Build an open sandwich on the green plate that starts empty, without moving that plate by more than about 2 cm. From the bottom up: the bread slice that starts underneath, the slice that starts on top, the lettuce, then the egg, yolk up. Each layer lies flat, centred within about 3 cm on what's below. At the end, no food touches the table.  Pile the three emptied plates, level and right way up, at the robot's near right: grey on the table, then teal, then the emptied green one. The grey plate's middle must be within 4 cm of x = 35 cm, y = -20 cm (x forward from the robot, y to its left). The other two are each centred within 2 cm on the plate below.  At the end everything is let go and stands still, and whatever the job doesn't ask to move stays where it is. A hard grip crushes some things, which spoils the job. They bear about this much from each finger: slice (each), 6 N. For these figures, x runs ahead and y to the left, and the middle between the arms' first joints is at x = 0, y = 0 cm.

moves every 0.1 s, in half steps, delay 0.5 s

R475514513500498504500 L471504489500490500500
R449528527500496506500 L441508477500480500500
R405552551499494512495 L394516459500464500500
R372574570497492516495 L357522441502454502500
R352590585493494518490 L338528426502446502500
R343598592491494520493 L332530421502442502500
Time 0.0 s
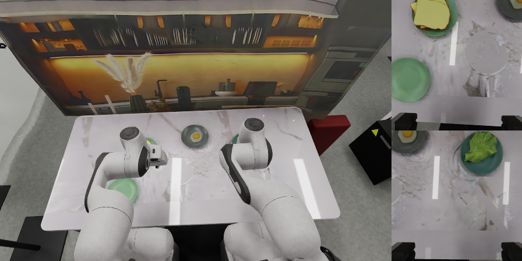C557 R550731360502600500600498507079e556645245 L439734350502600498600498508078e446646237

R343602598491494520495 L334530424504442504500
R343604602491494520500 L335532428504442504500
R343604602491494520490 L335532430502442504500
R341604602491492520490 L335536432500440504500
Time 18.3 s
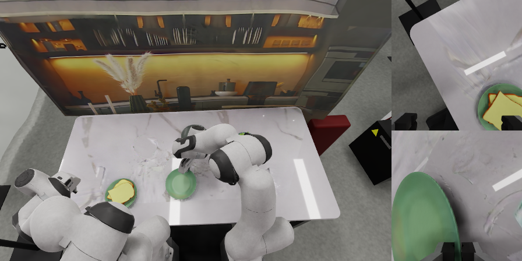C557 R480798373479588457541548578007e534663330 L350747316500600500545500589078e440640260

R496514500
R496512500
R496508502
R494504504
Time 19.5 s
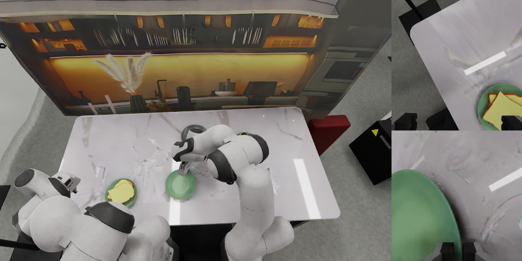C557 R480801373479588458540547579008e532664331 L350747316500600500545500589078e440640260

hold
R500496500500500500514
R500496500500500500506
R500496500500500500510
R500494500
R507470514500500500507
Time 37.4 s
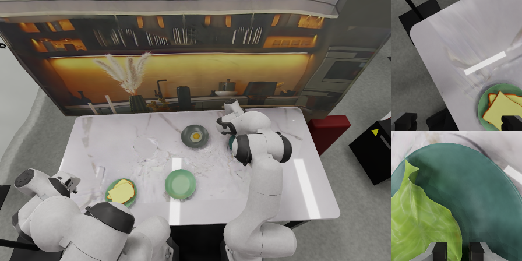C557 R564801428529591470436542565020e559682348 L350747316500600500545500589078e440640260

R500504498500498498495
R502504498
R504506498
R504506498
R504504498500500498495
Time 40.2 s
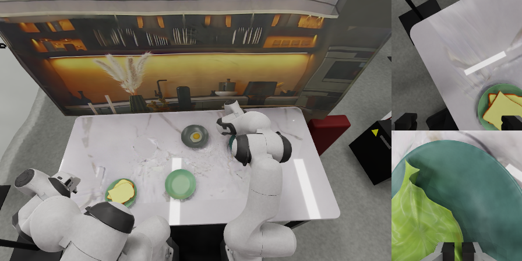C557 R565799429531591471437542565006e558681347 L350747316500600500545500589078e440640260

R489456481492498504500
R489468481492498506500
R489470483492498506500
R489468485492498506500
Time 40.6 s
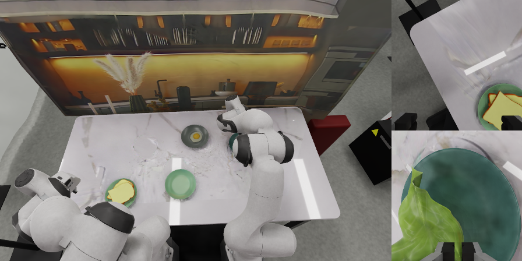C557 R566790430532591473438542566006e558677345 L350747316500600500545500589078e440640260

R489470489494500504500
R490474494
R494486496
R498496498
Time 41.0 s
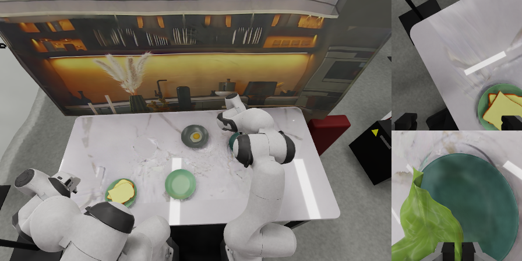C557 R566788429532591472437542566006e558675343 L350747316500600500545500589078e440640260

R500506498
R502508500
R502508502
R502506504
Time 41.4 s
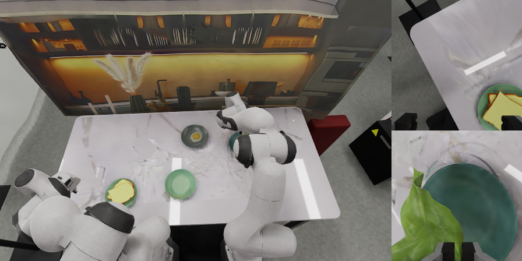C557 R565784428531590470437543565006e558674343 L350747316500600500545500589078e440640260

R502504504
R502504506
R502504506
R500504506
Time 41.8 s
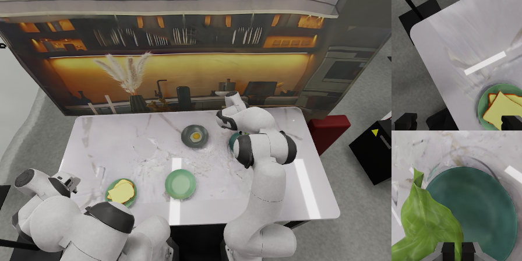C557 R564784427530590469437543564006e558673342 L350747316500600500545500589078e440640260

R500504506
R472500493502504500500
R443494479502508500500
R402488459502516500500
R369480439502520498500
R350472424502524496500
R346464416500526496500
R350466410500526494500
R356470409500528494500
R360476409500528494500
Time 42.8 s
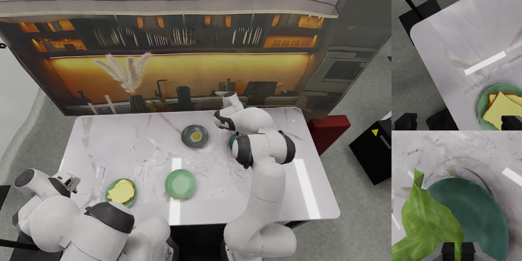C557 R552785424526591468440541569006e555671341 L350747316500600500545500589078e440640260

R362482411498528494500
R362484413498528494500
R362486413500528494500
R362486415500528494500
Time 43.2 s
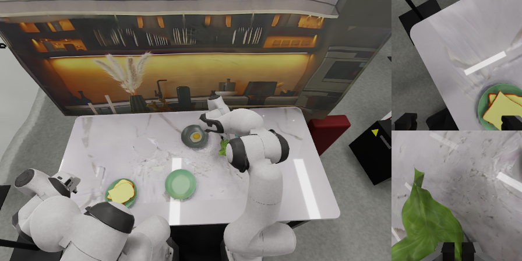C557 R527783414522591465449541575006e548668338 L350747316500600500545500589078e440640260

R362486417500528496500
R362486419500528496500
R362488421502528496500
R362490423502528496500
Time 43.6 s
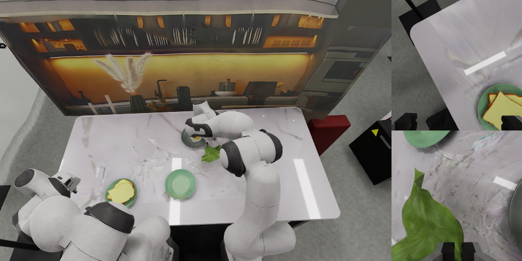C557 R508782404518591462458542580006e542666335 L350747316500600500545500589078e440640260

R358492425504528496500
R355496427504528496500
R353500431504528498500
R351502432502528498500
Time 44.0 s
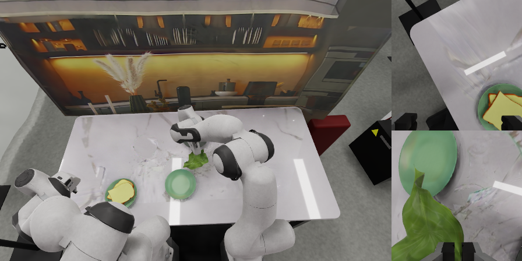C557 R483781392513590458470544585006e535666333 L350747316500600500545500589078e440640260

R347506438502528498500
R345508440502530498500
R343510442502530500500
R343510442500530500500
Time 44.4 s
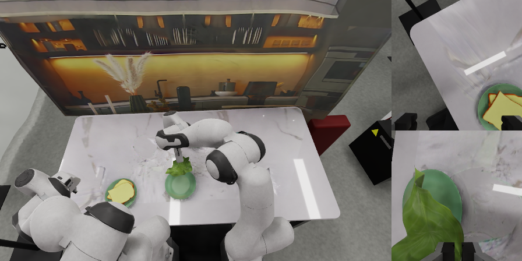C557 R465780381510590458480543588006e529666331 L350747316500600500545500589078e440640260

R343510442500528500500
R347512444500528500500
R350514446500528500500
R354516449500526500500
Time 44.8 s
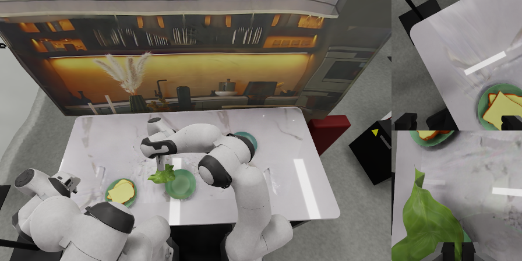C557 R441779369504590458492543590006e520669329 L350747316500600500545500589078e440640260

R358518451500526500500
R364518455500524500500
R370520457500524500500
R399536471500520500500
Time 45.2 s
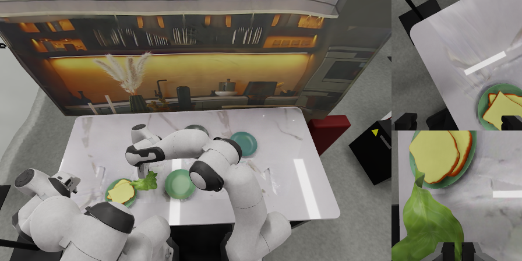C557 R420780359500591458503542590006e512675328 L350747316500600500545500589078e440640260

R427552484500514502500
R454560498500510502500
R472560507500508500500
R480550507502506500500
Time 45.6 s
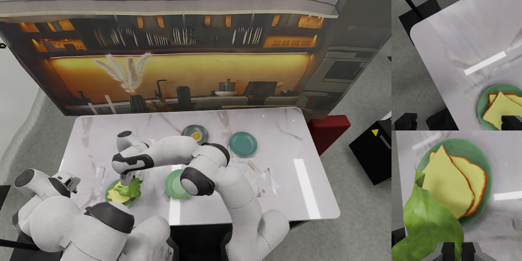C557 R405781352496591458511542590006e504681327 L350747316500600500545500589078e440640260

R482538505
R482522503
R482512501
R482508499
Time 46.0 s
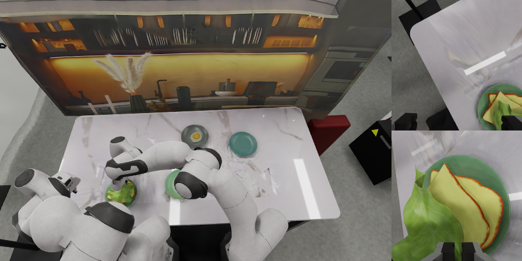C557 R398789350494590457515544589006e499688327 L350747316500600500545500589078e440640260

R484506499
R486506499
R492506500
R498506502
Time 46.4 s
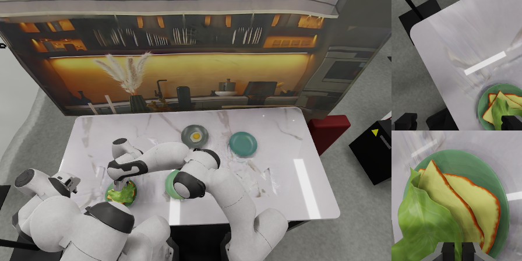C557 R397792350494590457516544588006e498691327 L350747316500600500545500589078e440640260

R502504504
R504502504
R502500504
hold
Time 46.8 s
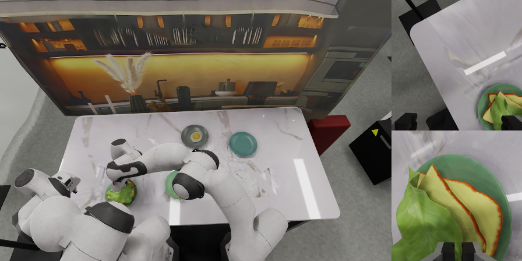C557 R395792350493590458516543589006e497692327 L350747316500600500545500589078e440640260

hold
hold
hold
R502500500498500500514
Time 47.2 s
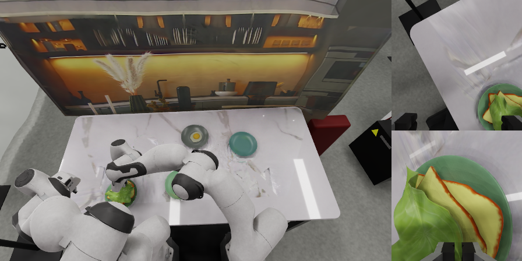C557 R395793350493591458517542589006e497692327 L350747316500600500545500589078e440640260

R502500500498500500506
hold
R502498498498500500495
hold
R500496498
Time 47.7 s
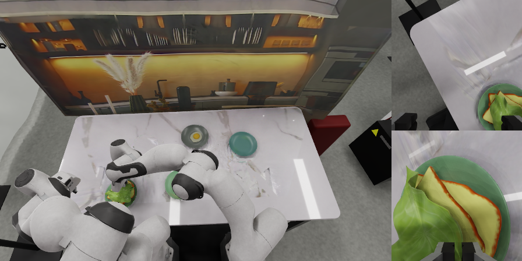C557 R395793350493591459517542589010e497692327 L350747316500600500545500589078e440640260

R500496498
R500496498
R500496498498500500507
R502498496498500500507
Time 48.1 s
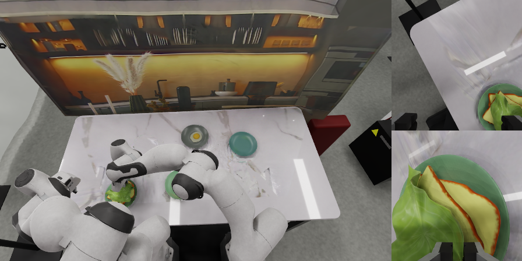C557 R395793350493591459517542589010e497692327 L350747316500600500545500589078e440640260

R502498496498500500505
R502498496
R502498496
hold
R502500498500500500505
R502500498500500500505
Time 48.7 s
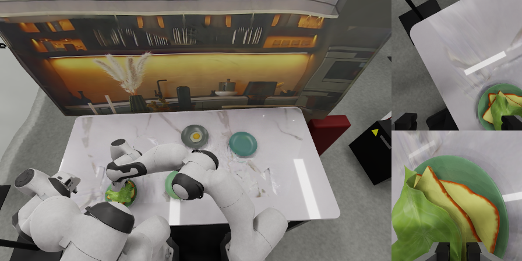C557 R395793351493591459517542589015e497692327 L350747316500600500545500589078e440640260

hold
hold
hold
hold
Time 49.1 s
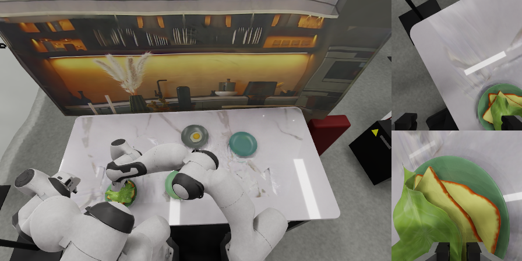C557 R395792350493591458517542589016e497692327 L350747316500600500545500589078e440640260

R504486504
R503470510
R507442518
R509416526
R528414535500502500500 L521508523502506498500
R546422540500504500500 L544518546504512498500
R590450547500510500500 L578532582508520494495
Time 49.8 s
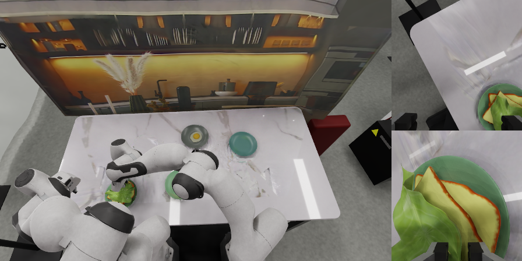C557 R395792351493590458517543589018e498691327 L350747316500600500545500589078e440640260

R628478550498514500500 L607544609512528493495
R660496552498516500500 L622554624514532493493
R673502557500518502500 L626558626514536493495
R679502557502518504500 L626558624514538493492
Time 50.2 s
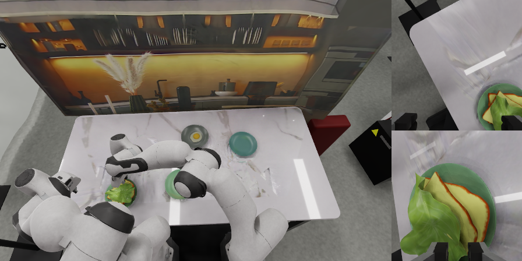C557 R397782356492591458517542589018e501687328 L352747318500600500546499589078e440640260

R679500555504518504500 L622558624514538493500
R680498553506518504500 L618558624514538493492
R678498553506518504500 L616558624514538493500
R675498555508518504500 L614558624512538491493
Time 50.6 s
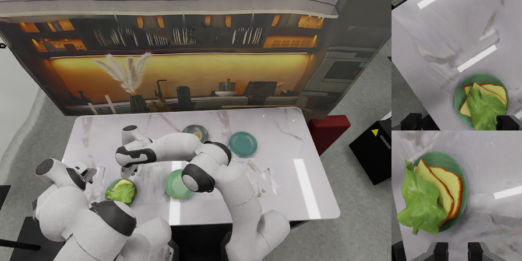C557 R419782367490589456527545585018e512678331 L371754338506600506559492580062e438639264

R673500557508518504500 L612558628512538491500
R673500559508518504500 L608558632512538491495
R671500561508520504500 L605560635510538493500
R669500561508520504500 L605560637510538493492
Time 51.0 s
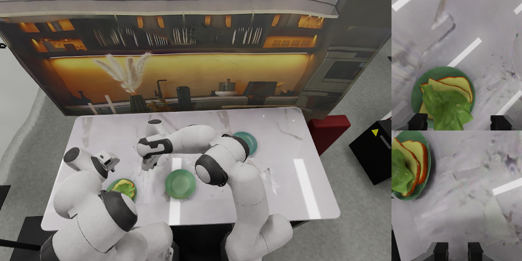C557 R441783375486589456534546582018e524671332 L389760355512599510570484569053e436640272

R667500562508520504500 L605562639510538491493
R665500562508518504500 L605562641510538491495
R665502564508518504500 L605564643511538489500
R663502566506518504500 L605562643509538488495
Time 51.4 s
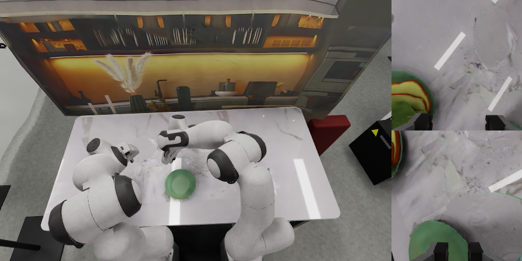C557 R470785386481589457544546577018e536665332 L411768375522597513581474553044e437642289

R663502566506518504500 L607562644507538486500
R661500564504518504500 L609560646507538484492
R661500566502518504500 L611560648507538482495
R659500570502518504500 L609558646507536482496
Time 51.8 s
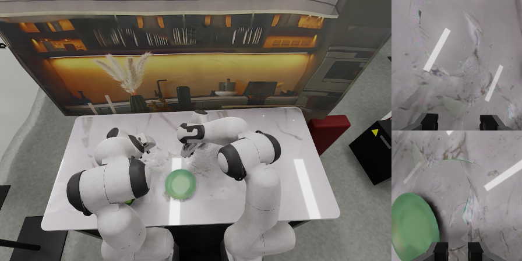C557 R492786394477589460550546573018e544663333 L427775392529595512586469539030e439647304

R656502576502518504500 L609558646505536482495
R656506582502516506500 L590550627505530484494
R656512584500516506500 L569542608505526486500
R658516586500516506500 L534528572504520492500
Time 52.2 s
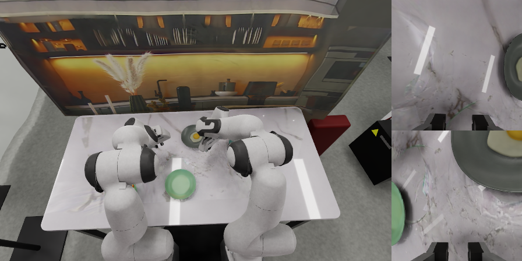C557 R518788403473589464558545568018e552663334 L445782411537593508590462523025e441657320

R660518588500516506500 L508516544504514496500
R660520590502516504500 L493504526504510498500
R662518592502516504500 L489496515502508500500
R660518592502514504500 L488492509502508500500
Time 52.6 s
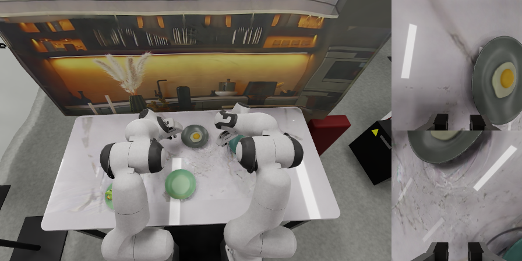C557 R542787412469589467565545561018e561666336 L462790428545589504589455510016e443669333

R658518592502514504500 L488492507502506500500
R632516581502510502500 L488494505
R607516571502508502500 L490498501
R563512553 L496500500
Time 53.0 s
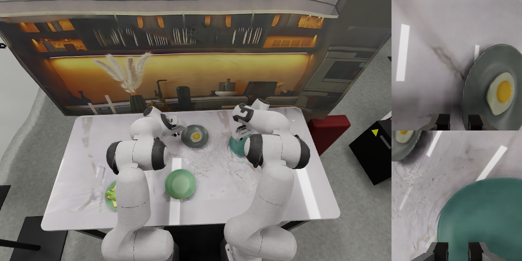C557 R569789423464589471572546552018e571674341 L465792433547588503588453507016e444675337

R532508540
R510504531 L504500498
R503500522 L504500498
R503496518 L504500500
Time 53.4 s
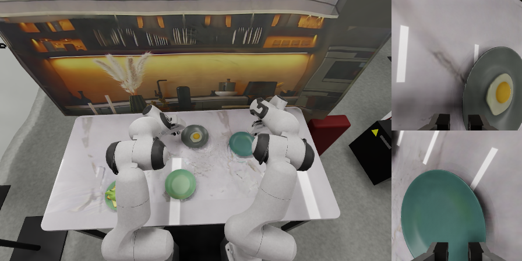C557 R588791430461588473575547546018e577682344 L463791434547588503588453505016e443675338

R505496512
R506496506
R504498500
hold
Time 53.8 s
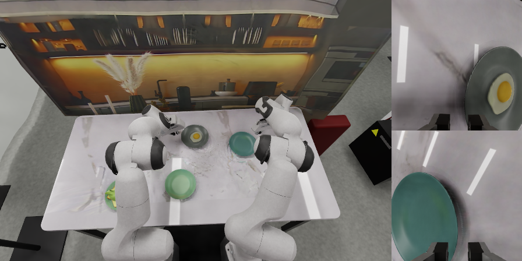C557 R591792434460588473575548546018e580688346 L463791433547588502588453504016e443675338

hold
hold
hold
hold
